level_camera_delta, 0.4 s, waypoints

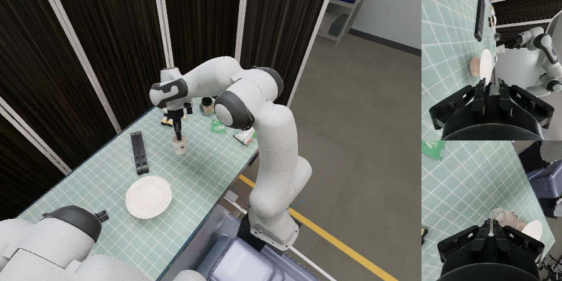R -159 908 706, 6 92 -39, 13 -39 -91, 7. L -421 899 305, 76 25 60, 19 -97 15, 30. Camera 1049, 0 80 60, 100 0 0

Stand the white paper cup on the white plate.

R501454497510500502501 L500500500500500500499
